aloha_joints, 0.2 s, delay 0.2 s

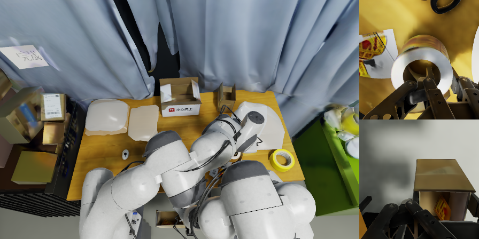R joints 113 18 -13 -172 13 195 -3, 2 -7 -25, 10 9 -99, -100 1 -10, 67. L joints 98 -42 -156 -98 -23 135 85, 331 -275 39, 0 1 -100, 74 -67 -1, 26. Camera -120 28 1127, 51 0 -86, 1 -100 0
[1.713, -0.741, -2.723, -1.714, -0.409, 2.350, 1.479, 0.30, 1.965, 0.321, -0.227, -3.006, 0.219, 3.396, -0.048, 0.76]

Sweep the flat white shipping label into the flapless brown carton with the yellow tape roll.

[1.663, -0.623, -2.726, -1.926, -0.384, 2.454, 1.566, 0.30, 1.965, 0.321, -0.227, -3.006, 0.219, 3.396, -0.048, 0.76]
